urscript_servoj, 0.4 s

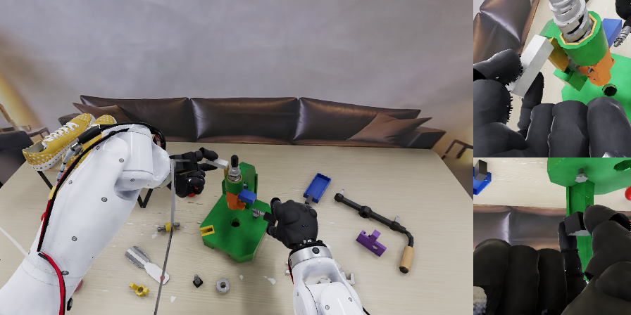R joints -110 -82 75 -109 -86 9 -5, 440 -96 137, 48 55 -69, -86 44 -25, 15, tips -37 -136 193, -18 -152 191, -42 -128 96, -29 -131 86, -8 -124 83. L joints 63 -71 -65 -102 -107 53 78, 534 47 249, 70 -71 3, 3 -1 -100, 14, tips -8 143 196, -7 158 181, -28 134 93, -16 135 89, 2 128 78. Camera 83 -17 686, 72 1 -69, 1 -100 -1
servoj([-1.9139, -1.4367, 1.3035, -1.9093, -1.5053, 0.1523, -0.0789]) # right
rq_move(214) # right
set_thumb([-0.037, -0.136, 0.193]) # right
set_index([-0.018, -0.152, 0.191]) # right
set_middle([-0.042, -0.128, 0.096]) # right
set_ring([-0.029, -0.131, 0.086]) # right
set_little([-0.008, -0.124, 0.083]) # right
servoj([1.1077, -1.2346, -1.1372, -1.7805, -1.8758, 0.9281, 1.3641]) # left
rq_move(218) # left
set_thumb([-0.008, 0.143, 0.196]) # left
set_index([-0.007, 0.158, 0.181]) # left
set_middle([-0.028, 0.134, 0.093]) # left
set_ring([-0.016, 0.135, 0.089]) # left
set_little([0.002, 0.128, 0.078]) # left

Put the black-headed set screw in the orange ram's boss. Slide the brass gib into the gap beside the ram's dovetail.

rq_move(255) # right
servoj([1.0166, -1.1824, -1.0366, -1.7453, -1.9579, 0.8476, 1.3769]) # left
rq_move(255) # left
set_thumb([-0.009, 0.143, 0.196]) # left
